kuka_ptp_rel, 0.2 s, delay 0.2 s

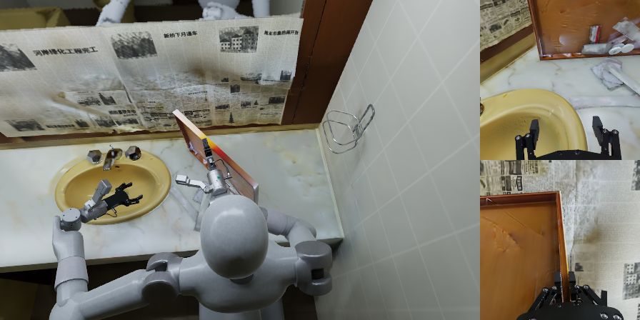R joints 35 4 -61 -110 -99 50 52, 490 102 347, 97 24 2, -3 4 100, 10. L joints 36 71 -25 -81 -54 -4 -64, 380 423 165, 59 -68 -43, -76 -65 0, 71. Camera -104 1 1320, 46 -3 -89, -6 -100 0

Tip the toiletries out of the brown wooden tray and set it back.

R: PTP_REL {A1 0.29, A2 -0.38, A3 -0.89, A4 0.70, A5 -0.92, A6 -0.23, A7 0.01}
R: GRIP(0.0)
L: PTP_REL {A1 0.39, A2 0.28, A3 0.00, A4 0.01, A5 -0.42, A6 -0.28, A7 0.21}
